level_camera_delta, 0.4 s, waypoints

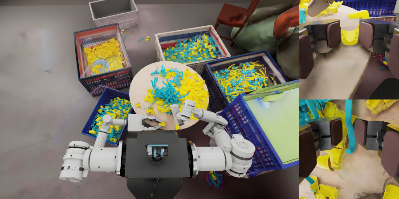R 183 1325 558, -6 88 47, 26 47 -85, 29. L 80 1335 447, 99 17 2, 2 0 -100, 28. Camera 1354, -1 89 46, 100 1 0

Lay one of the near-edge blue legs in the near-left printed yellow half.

R500507505500500500499 L500500500500500500500
